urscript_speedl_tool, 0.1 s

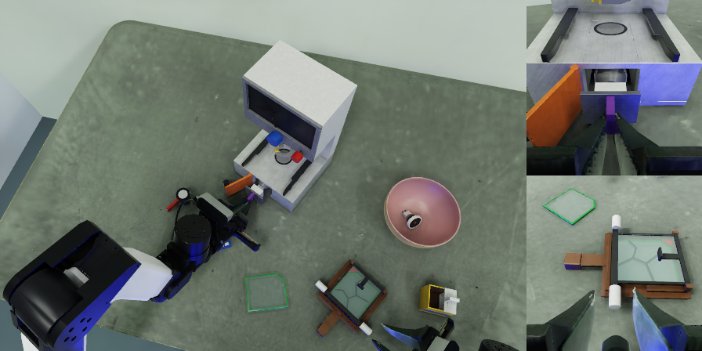R 207 722 19, -62 58 53, 68 7 73, 28. L -36 758 286, 58 36 73, 78 0 -62, 6. Camera 787, -1 91 42, 100 1 0

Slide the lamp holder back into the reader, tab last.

speedl(in_tool([0.000, 0.000, 0.000, 0.00, 0.00, 0.00]), a=5) # right
rq_move(178) # right
speedl(in_tool([0.011, -0.001, 0.031, 0.00, 0.00, 0.00]), a=5) # left
rq_move(255) # left
